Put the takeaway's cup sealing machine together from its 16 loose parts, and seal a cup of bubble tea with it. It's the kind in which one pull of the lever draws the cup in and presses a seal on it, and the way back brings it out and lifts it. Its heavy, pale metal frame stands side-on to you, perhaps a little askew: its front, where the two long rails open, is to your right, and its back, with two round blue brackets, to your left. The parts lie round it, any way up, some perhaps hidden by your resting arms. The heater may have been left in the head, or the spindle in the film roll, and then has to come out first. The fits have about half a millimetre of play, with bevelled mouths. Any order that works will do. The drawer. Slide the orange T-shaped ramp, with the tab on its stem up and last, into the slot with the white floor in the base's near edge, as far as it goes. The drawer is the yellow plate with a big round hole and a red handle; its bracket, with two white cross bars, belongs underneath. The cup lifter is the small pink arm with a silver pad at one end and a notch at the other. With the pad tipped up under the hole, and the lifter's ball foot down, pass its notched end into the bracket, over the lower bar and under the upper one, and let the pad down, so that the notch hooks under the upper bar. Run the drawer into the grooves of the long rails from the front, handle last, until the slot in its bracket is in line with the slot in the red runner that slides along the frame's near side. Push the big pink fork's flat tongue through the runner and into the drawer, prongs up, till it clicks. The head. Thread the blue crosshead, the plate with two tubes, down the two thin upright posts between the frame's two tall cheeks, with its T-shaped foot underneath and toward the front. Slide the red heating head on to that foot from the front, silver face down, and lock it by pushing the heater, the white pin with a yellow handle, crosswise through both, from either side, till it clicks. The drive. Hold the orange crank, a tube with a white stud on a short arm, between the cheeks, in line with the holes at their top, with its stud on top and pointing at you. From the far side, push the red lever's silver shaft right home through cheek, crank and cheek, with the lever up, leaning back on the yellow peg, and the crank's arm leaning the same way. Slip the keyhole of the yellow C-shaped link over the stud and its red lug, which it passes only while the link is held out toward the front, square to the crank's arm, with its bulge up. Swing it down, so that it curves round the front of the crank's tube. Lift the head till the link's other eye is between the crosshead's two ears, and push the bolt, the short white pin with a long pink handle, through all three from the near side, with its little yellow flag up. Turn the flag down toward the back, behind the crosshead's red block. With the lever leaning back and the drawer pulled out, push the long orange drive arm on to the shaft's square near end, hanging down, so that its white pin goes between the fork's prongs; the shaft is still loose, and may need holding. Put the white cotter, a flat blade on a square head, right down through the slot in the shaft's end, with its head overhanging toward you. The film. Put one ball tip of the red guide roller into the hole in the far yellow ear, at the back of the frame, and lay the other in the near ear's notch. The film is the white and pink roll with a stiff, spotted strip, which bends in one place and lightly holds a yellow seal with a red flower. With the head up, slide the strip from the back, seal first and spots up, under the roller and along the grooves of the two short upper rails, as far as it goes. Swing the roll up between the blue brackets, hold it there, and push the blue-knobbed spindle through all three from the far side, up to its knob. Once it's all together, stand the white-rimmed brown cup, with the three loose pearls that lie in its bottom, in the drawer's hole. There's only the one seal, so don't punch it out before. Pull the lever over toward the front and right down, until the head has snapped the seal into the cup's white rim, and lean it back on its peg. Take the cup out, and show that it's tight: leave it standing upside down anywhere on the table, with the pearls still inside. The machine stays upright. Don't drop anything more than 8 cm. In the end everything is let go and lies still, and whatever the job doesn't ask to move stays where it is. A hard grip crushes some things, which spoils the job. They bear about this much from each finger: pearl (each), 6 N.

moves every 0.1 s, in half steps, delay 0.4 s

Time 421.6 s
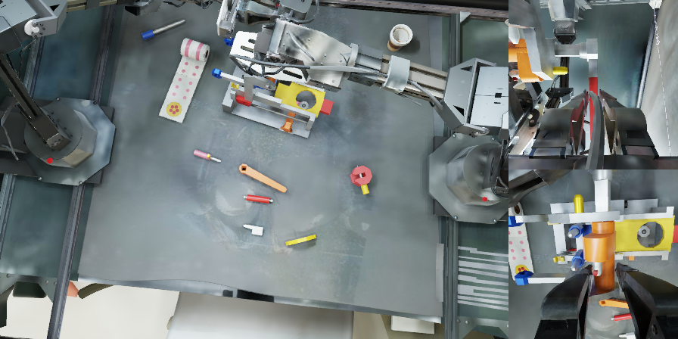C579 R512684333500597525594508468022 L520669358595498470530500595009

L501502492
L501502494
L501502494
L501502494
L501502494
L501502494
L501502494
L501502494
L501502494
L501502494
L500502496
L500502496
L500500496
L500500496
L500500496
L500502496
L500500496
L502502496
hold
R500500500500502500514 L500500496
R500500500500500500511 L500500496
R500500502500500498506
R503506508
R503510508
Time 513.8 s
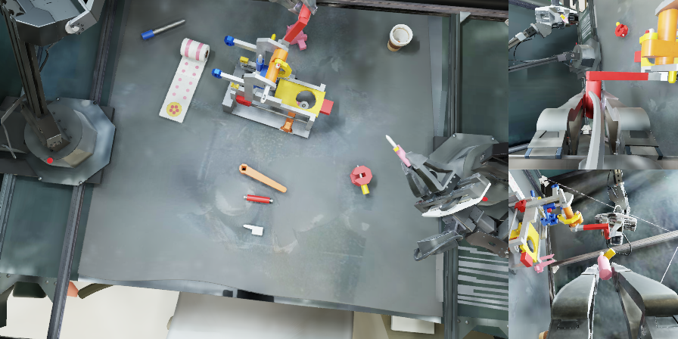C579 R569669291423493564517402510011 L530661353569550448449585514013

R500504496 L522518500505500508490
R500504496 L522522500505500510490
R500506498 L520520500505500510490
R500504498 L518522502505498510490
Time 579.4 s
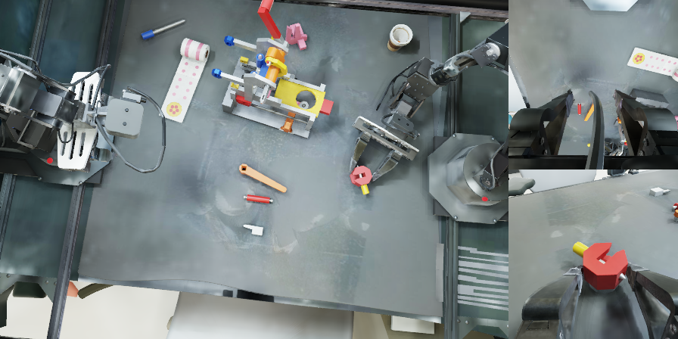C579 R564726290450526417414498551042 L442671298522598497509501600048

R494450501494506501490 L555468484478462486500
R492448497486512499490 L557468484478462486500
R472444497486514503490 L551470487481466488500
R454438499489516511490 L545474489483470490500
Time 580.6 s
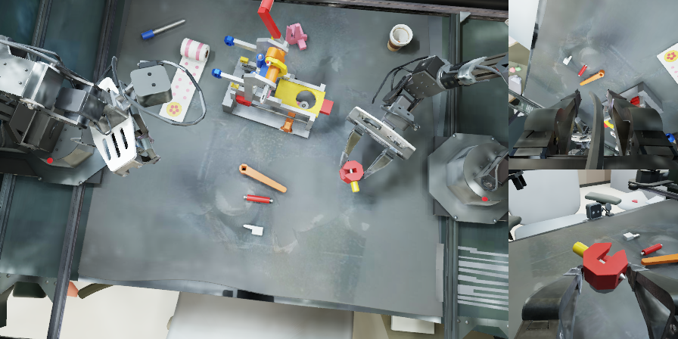C579 R551704289441512420419492559042 L463663290540591487458531585029

R454450501504498520490 L528482497491484491500
R454448501502498520490 L528482495491486491500
R446438503500498522490 L531480491489482491500
R438426500499496526490 L535480490489478489500
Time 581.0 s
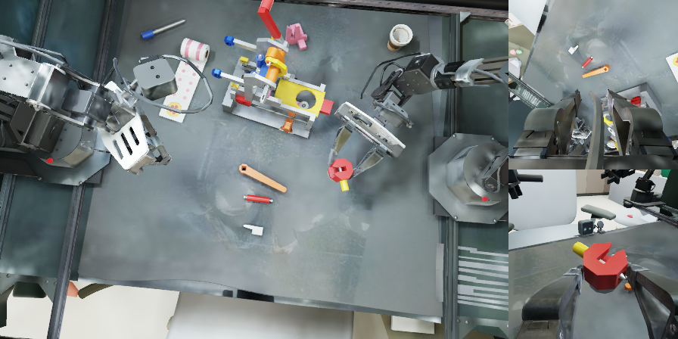C579 R543696288442506419419483556042 L467661290545588487449538577029

R454444499500498520490 L525482493493486491500
R452444501498498520490 L525482493491486491500
R446436501496498522490 L529482493489482491500
R438428498494496525490 L535480492489478489500
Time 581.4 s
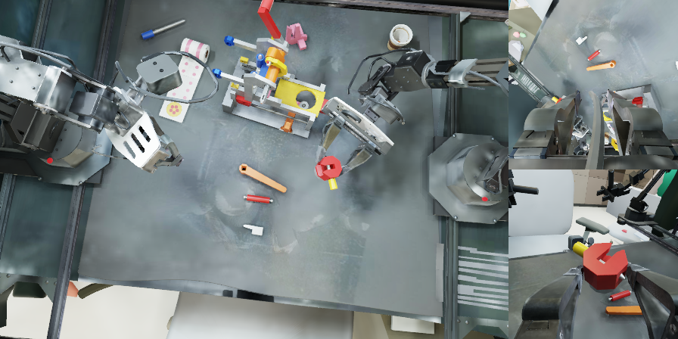C579 R535688288443500418420475555042 L472660288550586488441544568029

R454448501496498519490 L526482495493486491500
R454448501494498519490 L525482493491486491500
R446440501490496521490 L529482493489482491500
R438428500486496523490 L535482492489478489500
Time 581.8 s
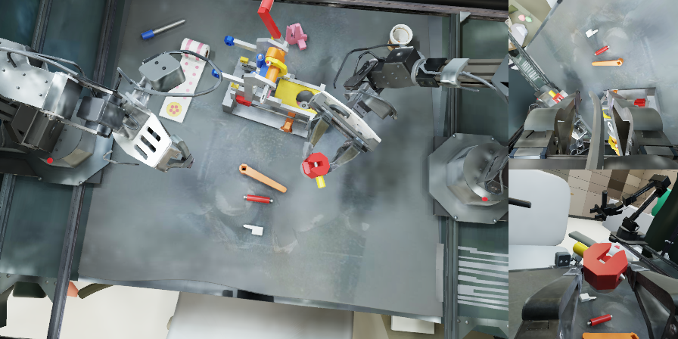C579 R528679287446493416422466553042 L477659287554583489435550558029

R454446499490498517490 L525484493493486491500
R456446498482498516490 L531482491489480489500
R450436501470498517490 L543480490485472487500
R462450500475498515490 L551480487482468486500
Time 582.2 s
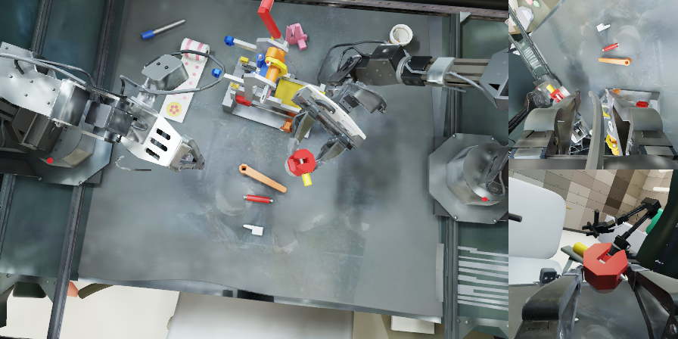C579 R520671287449483416425461553042 L481658286558581490431555547029

R480468500489498509490 L553478485482468484500
R488480503 L553478487482466484500
R492484503 L553480485482466484500
R492484503 L553482487482466484500
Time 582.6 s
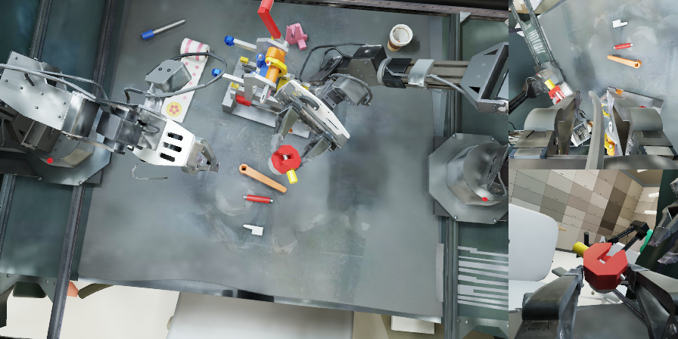C579 R513663286453468418427463557042 L488657284563577494427562529029

R494486503 L553482489484466485500
R494486503 L533482493491480489500
R494486503 L529482493491482489500
R492486503 L532484495489480489500
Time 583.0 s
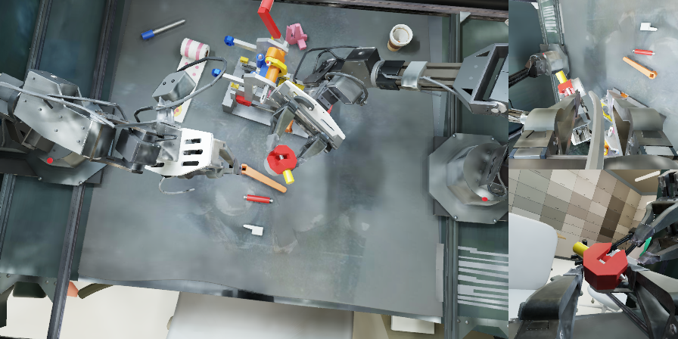C579 R513663286453467418426463557042 L497657281569572500428569504029

R494486503 L532484495491480489500
R494486503 L520482496495488490500
R494486503 L516482496495490492500
R492486505 L516482498495490492500
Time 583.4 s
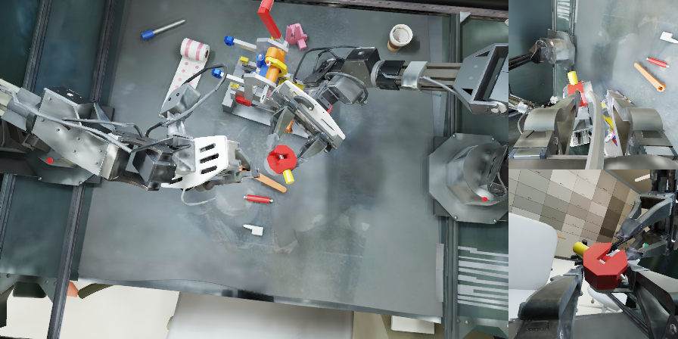C579 R513663286453467418426463557042 L503657279572569506432572488029

R494486503 L516484500495488492500
R494484503 L516484498495490492500
R492486505 L514482499495490492500
R494484503 L514482499495490492500
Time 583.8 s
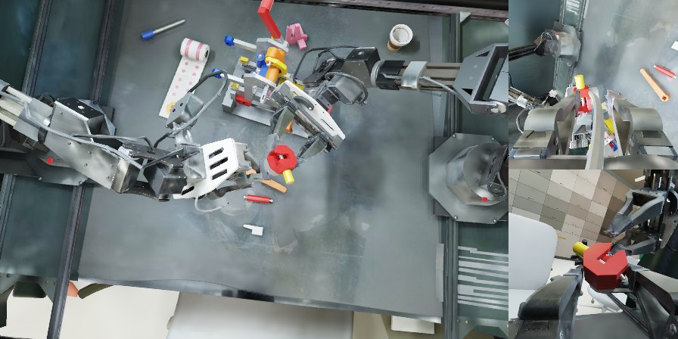C579 R513663286453467418426463557042 L506657278573567510435574479029

R494486503 L512482501495492494500
R494486503 L506482503497496494500
R494486503 L503482506
R492486505 L501482506
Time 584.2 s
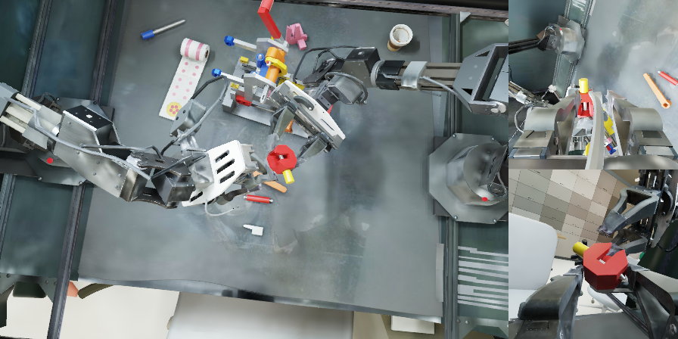C579 R513663286453467418426463557042 L509657277574566513439574472029

R494484503 L500482504
R494486503 L501482506
R494484503 L501482506
R494486503 L499484506
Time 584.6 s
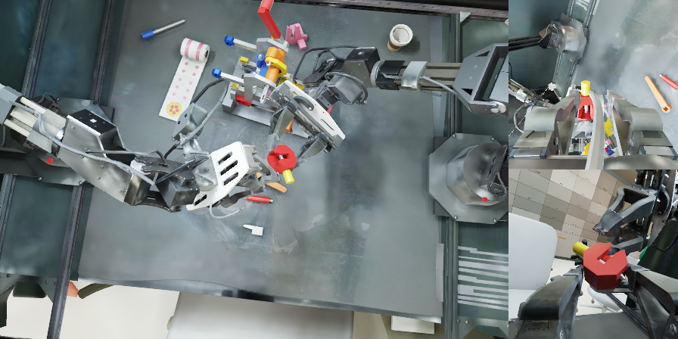C579 R513663286453467418426463557042 L510657277575565513440574471029

R494486503 L501482506
R494486503 L499484506
R494486503 L501482506
R494484503 L498482504
R494484503 L499482506
R494486503 L498482504
R494486503 L501482506
R494486503 L501484506
R494484503 L498482504
R494486503 L498482504
R494484503 L498482504
R494484503 L498484504
R494484503 L499482506
R494486503 L499482506
R494486503 L498482504
R496488502 L498486504
R494488503 L500488504
R496488502 L498488502
R496490502 L498488504
R496490500 L504492504
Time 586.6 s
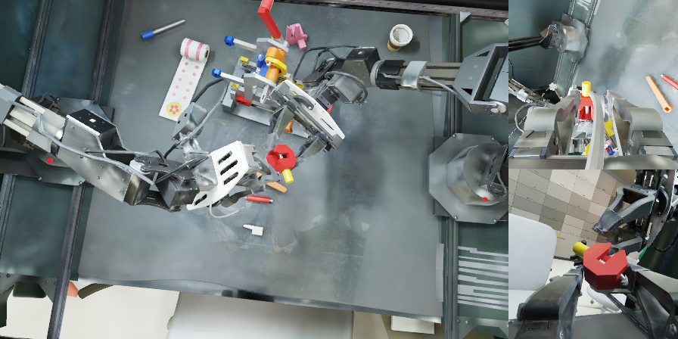C579 R512662286453467418427463557042 L510656277575565513440575471029

R496490500 L509498505
R496492500 L510498503
R496492500 L515502505
R498492500 L517508506
R498494500 L517508508
R498494498 L517508508502498500500
R498494500 L519508506
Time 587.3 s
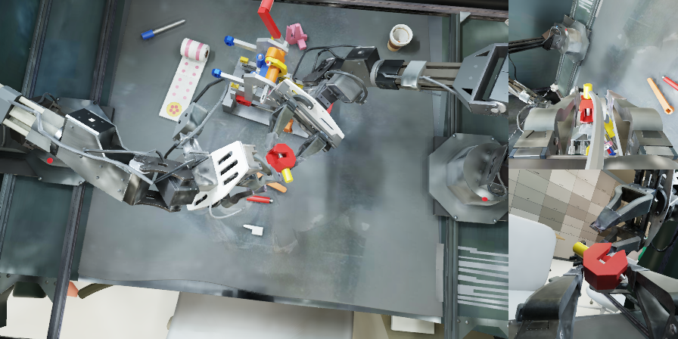C579 R512662287453466418427463557042 L511656276576564512441575471029

R498494500 L517508508
R498494500 L517510508
R498494500 L517508508
L517508508502498498500
